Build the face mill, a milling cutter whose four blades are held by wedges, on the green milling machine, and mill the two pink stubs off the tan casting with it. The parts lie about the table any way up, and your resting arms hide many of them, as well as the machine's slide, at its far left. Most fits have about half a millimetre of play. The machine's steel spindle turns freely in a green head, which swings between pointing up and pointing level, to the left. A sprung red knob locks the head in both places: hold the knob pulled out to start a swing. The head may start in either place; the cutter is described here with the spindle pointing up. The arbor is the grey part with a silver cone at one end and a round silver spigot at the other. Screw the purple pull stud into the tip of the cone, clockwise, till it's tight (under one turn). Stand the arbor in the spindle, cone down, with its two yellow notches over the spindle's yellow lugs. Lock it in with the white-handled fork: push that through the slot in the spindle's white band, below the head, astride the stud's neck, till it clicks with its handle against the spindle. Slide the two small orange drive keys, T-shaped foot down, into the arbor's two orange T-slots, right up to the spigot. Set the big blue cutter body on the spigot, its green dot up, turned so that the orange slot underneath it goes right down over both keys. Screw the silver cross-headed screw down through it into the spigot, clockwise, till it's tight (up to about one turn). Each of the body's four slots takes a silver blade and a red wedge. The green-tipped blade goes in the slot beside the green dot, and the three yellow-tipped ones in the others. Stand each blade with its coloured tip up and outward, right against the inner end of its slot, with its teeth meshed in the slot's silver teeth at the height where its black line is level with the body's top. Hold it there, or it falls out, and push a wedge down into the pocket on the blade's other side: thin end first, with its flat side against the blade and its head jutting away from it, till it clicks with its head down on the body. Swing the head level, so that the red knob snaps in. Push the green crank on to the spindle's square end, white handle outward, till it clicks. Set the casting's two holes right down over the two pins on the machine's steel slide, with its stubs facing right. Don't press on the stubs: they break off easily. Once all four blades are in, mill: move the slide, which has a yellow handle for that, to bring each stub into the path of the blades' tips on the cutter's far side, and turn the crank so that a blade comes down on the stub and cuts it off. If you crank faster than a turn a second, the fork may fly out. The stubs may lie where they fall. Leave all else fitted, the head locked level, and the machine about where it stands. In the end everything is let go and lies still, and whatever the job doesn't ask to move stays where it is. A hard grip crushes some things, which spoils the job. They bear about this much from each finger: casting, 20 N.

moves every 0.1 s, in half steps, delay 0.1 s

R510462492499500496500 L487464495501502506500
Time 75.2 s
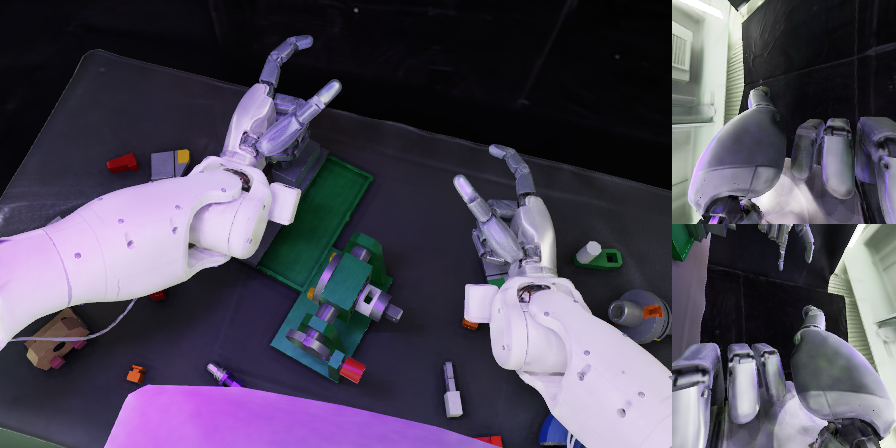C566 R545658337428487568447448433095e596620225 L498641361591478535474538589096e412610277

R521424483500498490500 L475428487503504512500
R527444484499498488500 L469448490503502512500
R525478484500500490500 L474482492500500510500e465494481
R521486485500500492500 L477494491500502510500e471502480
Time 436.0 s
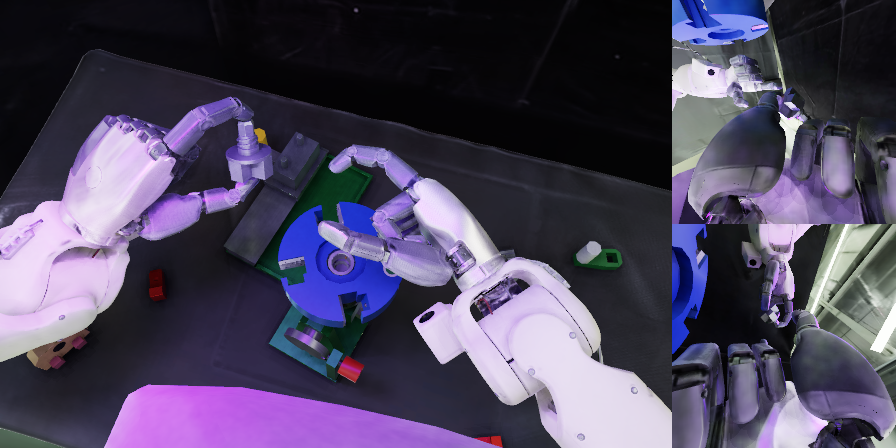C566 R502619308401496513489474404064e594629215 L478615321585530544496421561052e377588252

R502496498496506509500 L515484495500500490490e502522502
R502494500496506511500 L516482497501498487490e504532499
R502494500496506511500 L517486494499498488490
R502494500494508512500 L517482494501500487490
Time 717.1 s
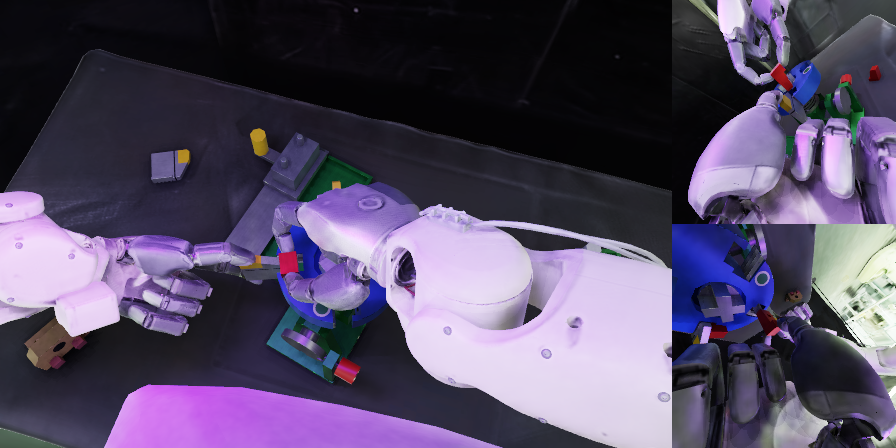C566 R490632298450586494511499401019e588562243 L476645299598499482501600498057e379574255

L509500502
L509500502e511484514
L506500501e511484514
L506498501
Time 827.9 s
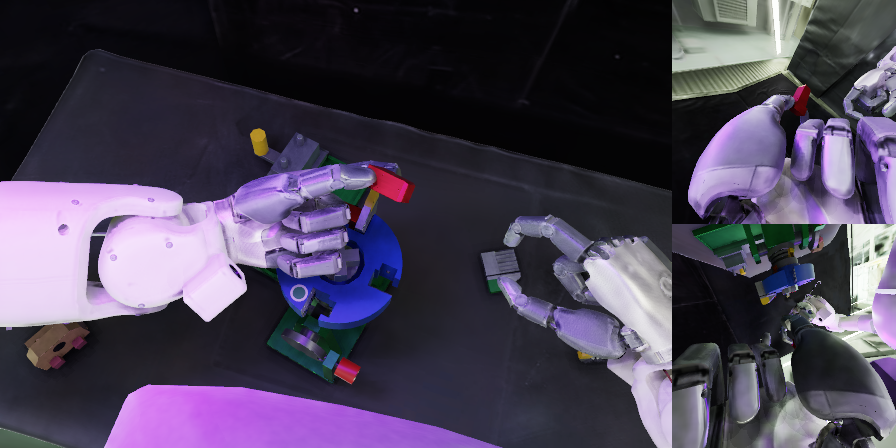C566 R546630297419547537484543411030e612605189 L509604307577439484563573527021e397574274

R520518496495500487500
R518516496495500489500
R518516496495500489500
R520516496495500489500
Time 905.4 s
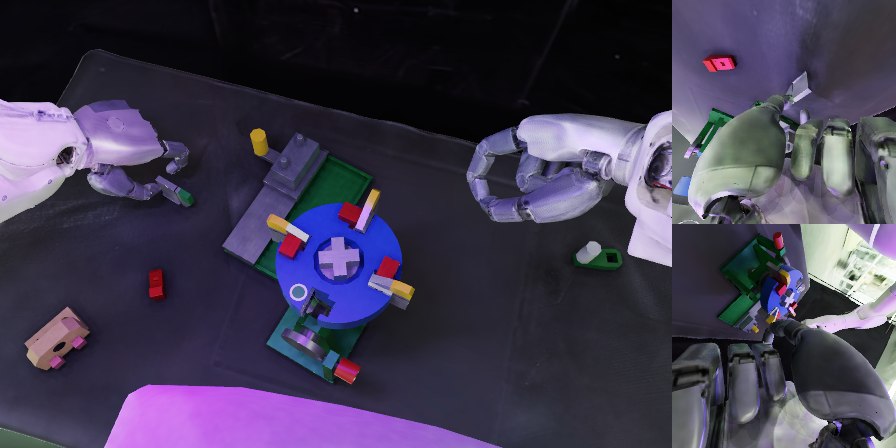C566 R536622311439577479495470405000e605573225 L439675346505600504555494583023e392582271

R474508504498502498500
R482504502
R482504502
R476508503498502498500
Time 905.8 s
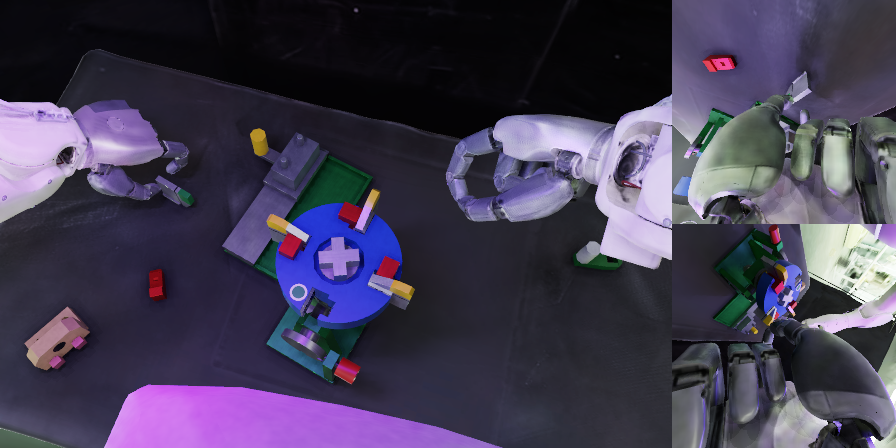C566 R531623312439577479493468405000e603573228 L439675346505600504555494583023e392582271

R472508504
R472506504498502498500
R474508504e491510516
R474508504498502500500e491512516
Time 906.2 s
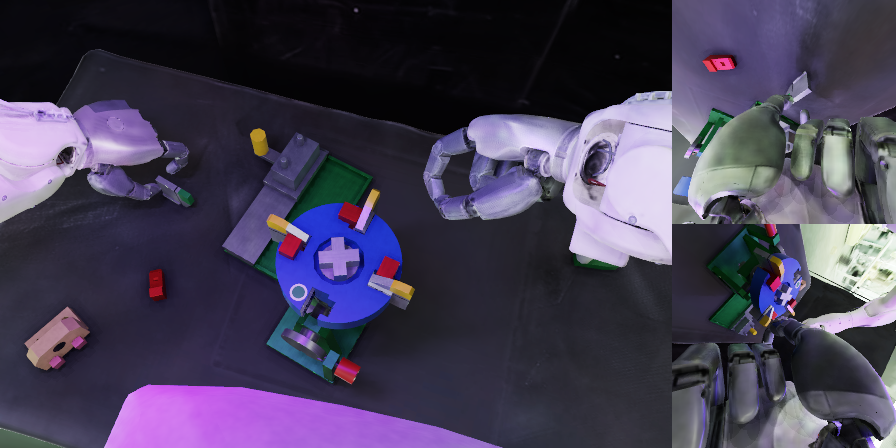C566 R525624313440577478492467406000e601573232 L439675346505600504555494583023e392582271

R474510504
R482506502
R484506502498502498500
R478506503
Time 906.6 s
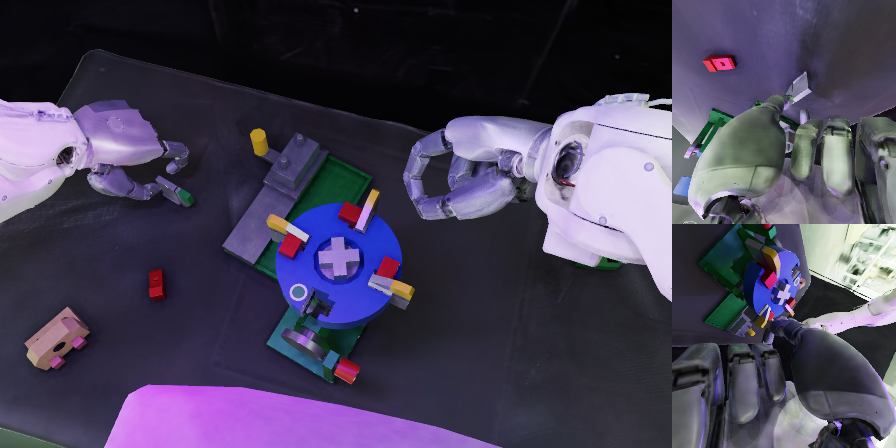C566 R521626313440577478491466407000e600575234 L439675346505600504555494583023e392582271

R474508504498500498500
R474508504498502498500
R474508504
R474508504498502500500
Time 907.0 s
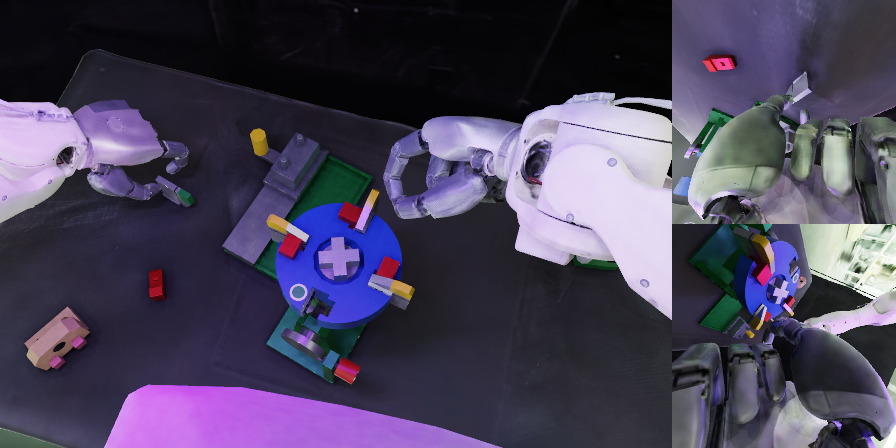C566 R515628314440577477489464407000e597574238 L439675346505600504555494583023e392582271

R478508503e483486516
R482506502498500498500e483482514
R486508503
R488512503
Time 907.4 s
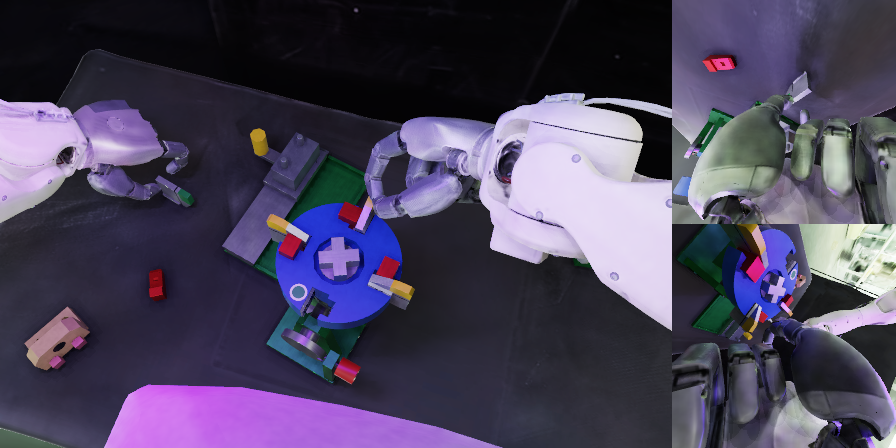C566 R511629315440576477489463408000e594573241 L439675346505600504555494583023e392582271

R488512503498502500500
R490510502
R492510500e489486507
R492508502e487482507
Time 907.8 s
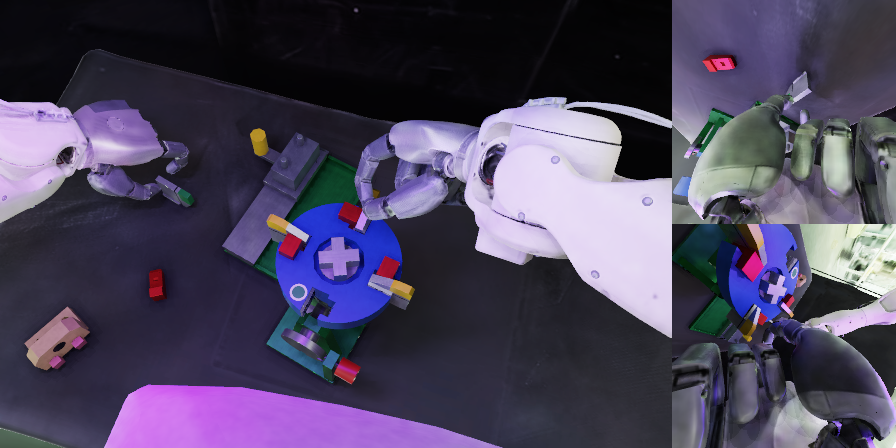C566 R508631315440576476488462408000e592573243 L439675346505600504555494583023e392582271

R492504502
R494506501500502498500
R494508501
R494506499
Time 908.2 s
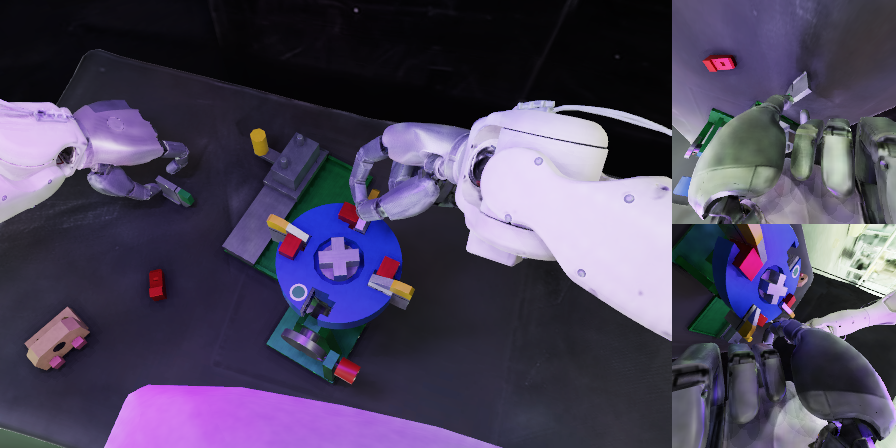C566 R507633315440577477487462408000e590571244 L439675346505600504555494583023e392582271

R496506501
R496506501e491488504
R496506501e489484505
R494502501
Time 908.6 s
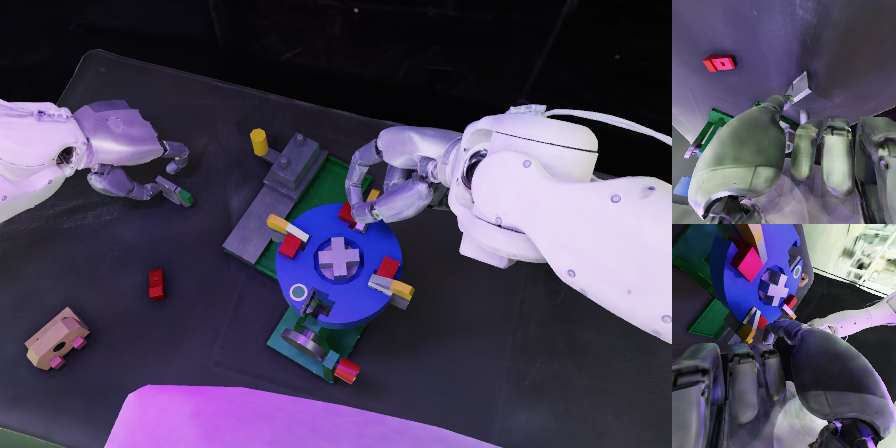C566 R506634315440576477487462409000e589570245 L439675346505600504555494583023e392582271

R494504501
R496506501498500500500
R496506501
R494504499
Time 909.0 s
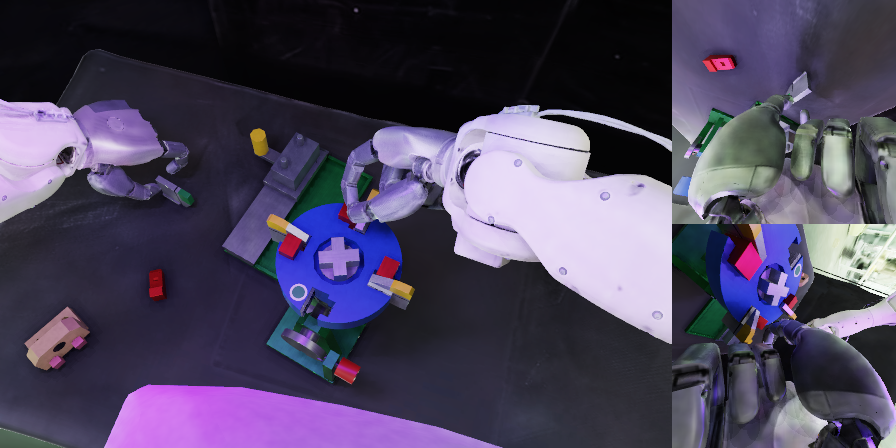C566 R505635316440576476487462409000e588570245 L439675346505600504555494583023e392582271

R494504499
R498504500e491488504
Re492486502
hold
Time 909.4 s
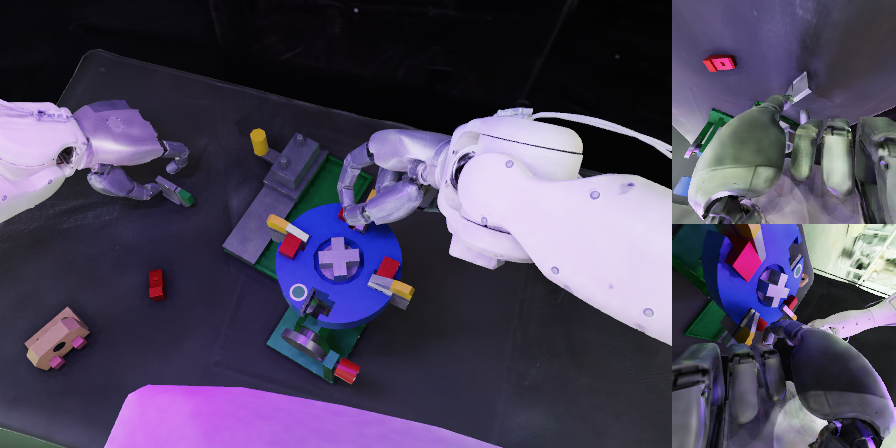C566 R504636316440576476487461409000e587569246 L439675346505600504555494583023e392582271

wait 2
R500502500
R500506500
R500508500
R500508500
